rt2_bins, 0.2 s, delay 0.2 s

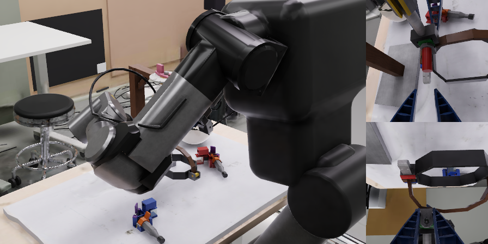R 390 -23 153, 0 81 -59, -100 0 0, 17. L 398 74 144, 24 -74 -63, -94 -1 -35, 22. Camera -554 884 768, 65 -65 -40, -71 -70 0

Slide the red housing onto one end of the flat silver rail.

0 128 128 128 128 128 128 255 131 128 127 129 138 129 199
